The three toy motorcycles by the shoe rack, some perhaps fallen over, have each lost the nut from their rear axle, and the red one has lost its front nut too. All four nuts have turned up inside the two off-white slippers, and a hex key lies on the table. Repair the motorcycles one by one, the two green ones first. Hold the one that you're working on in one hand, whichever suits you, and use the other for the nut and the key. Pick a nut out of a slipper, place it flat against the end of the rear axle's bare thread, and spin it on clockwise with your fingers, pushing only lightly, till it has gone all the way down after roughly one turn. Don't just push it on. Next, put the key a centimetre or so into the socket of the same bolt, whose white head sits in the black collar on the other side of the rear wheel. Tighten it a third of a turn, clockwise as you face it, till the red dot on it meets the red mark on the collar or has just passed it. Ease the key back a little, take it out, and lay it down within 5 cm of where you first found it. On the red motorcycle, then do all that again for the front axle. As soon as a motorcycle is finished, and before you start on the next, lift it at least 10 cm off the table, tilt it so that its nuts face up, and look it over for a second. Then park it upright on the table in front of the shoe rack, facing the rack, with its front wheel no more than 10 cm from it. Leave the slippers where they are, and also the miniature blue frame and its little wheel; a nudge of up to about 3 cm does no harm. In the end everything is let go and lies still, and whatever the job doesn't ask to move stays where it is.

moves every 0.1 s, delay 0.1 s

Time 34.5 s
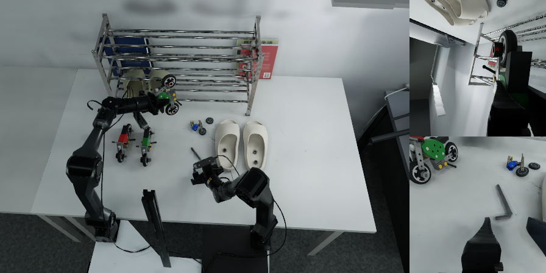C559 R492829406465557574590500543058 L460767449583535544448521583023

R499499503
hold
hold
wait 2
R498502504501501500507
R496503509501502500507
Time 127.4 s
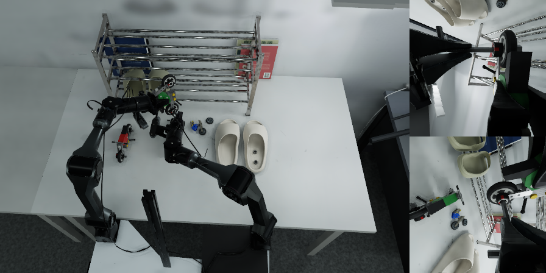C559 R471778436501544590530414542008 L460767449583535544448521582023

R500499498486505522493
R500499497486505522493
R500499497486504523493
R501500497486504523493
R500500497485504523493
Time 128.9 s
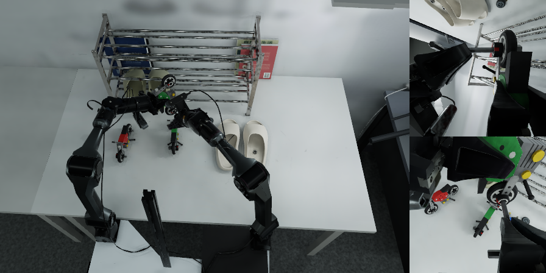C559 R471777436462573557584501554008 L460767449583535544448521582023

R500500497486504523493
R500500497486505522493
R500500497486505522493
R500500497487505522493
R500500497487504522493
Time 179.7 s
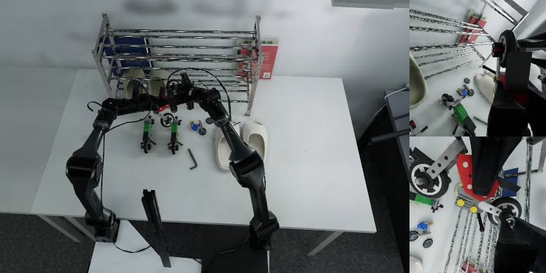C559 R470758457445552565492419557016 L459768449583535544556449435023

R500500498461533547490 L502498498
R500499498461534547490 L502498498
R500498498462534548490 L502498498
R501498499462534548490 L502498498
R501497499463534547490 L501498498
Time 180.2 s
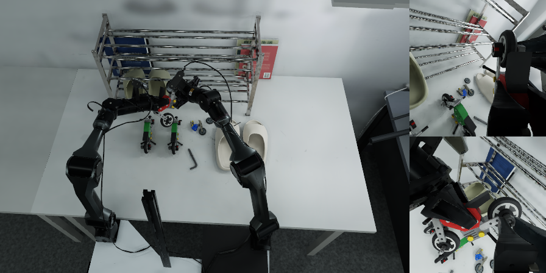C559 R469759457445553565564477573016 L459768449583535544556449435023

R501497499463534547490 L501498499
R502497500463534546490 L501499499
R502497500463534546490 L501499499
R502497500464534546490
R503497500464534545490
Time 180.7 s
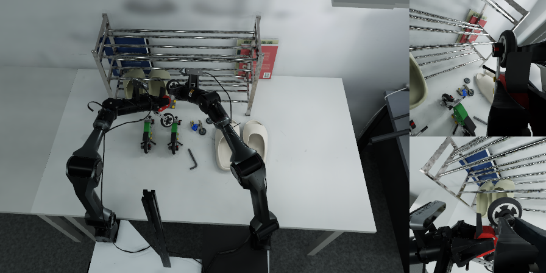C559 R468759456444553564579557523016 L459768449583535544556449435023

R503498500464534545490
R503498500464533545490
R504498501464533545490
R504499500463533545490
R504499500463534544490
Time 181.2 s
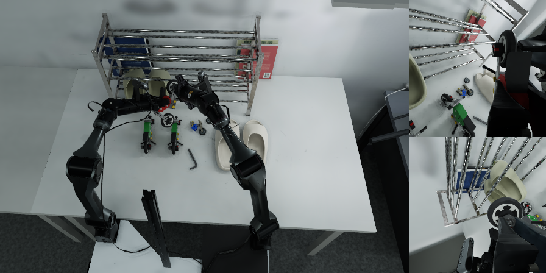C559 R468758457443551564523585453016 L460768449583535544556449435023

R504500500475523529490
R504500500487512514490
R504501500496503503490
R503501500
R503502500
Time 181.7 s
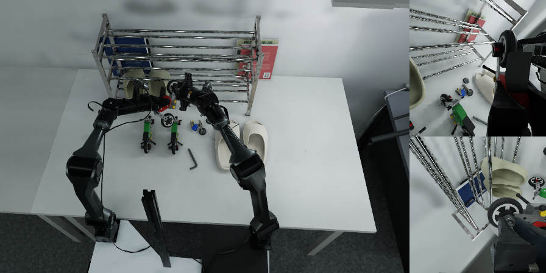C559 R468757457443551565483570431016 L460768449583535543555449434023

R503501499
R502501499
R502502499
R502501499
R502501499
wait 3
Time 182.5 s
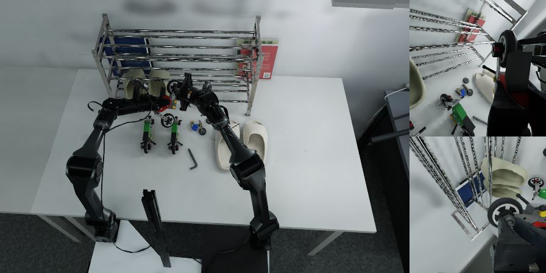C559 R468758457444551565484570431016 L460768449583535543555449434023

R501501500499500500517
R501501500499500500517
R500501500500500500512
R499498502
R499497502
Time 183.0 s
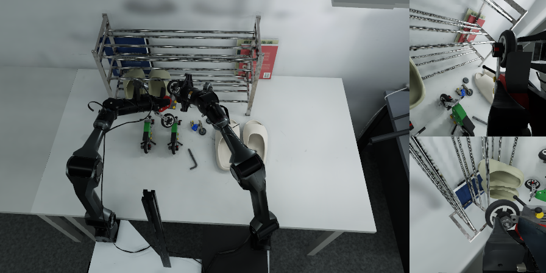C559 R469759456444553564485569429031 L460768448583535543555449434023

R499497502
R499497502
R498498500
R498498498
R498499498
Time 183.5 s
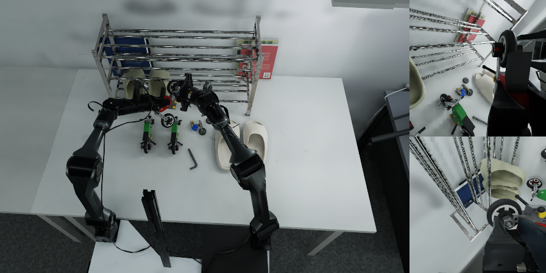C559 R469758456444552564484570430031 L460768448583535543555449434023

R498499497
R498498497513489485500
R498498498525478470500
R498497498534470459500
R498497498538467455500
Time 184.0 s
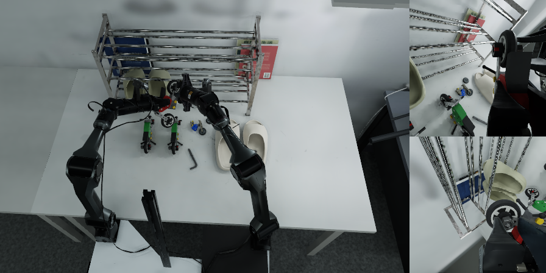C559 R469759456444552564509581442031 L460768448583535543555449434023

R499498498538466455500
R500498498539466455500
R501497499539466454500
R501496500539467454500
R500496500539467454500
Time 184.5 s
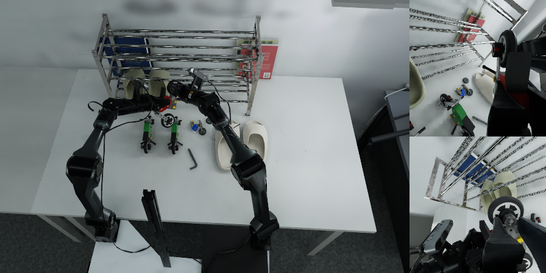C559 R468759456444553564573568508031 L460768448583535543555449434023

R500496500539466455500
R500498499538466454500
R500501499537466453500
R500502499537466453500
R500504500537466453500
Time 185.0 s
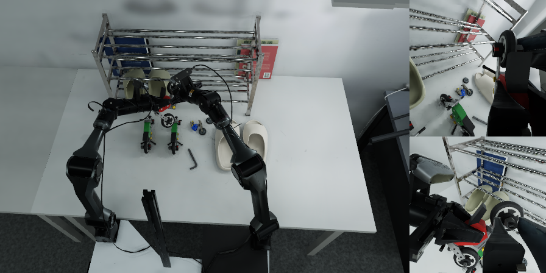C559 R468757456444551566574494567031 L460768448583535543555449434023

R499504500537466453500
R499504500537467453500
R499504500524478469495
R499504500511488483495
R499504500502496494495
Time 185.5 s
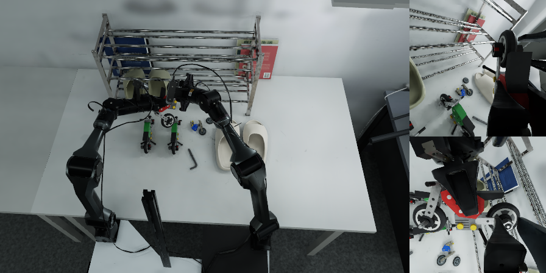C559 R469757456443550566520431570028 L460768448583535543555449434023

R499505500499499498495
R500505500499500499495
R500505500499500499495
R500505500499500499495
R500504500499500499495
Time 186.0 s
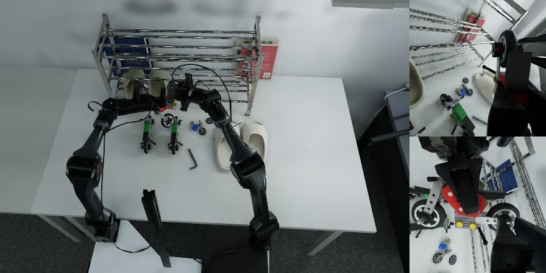C559 R468757456443550565516429569019 L460768448583535543555449434023

R500504500499500499495
R500502499499500499495
R500502500499500499495
R500502500499500500495
R499503502499500500508
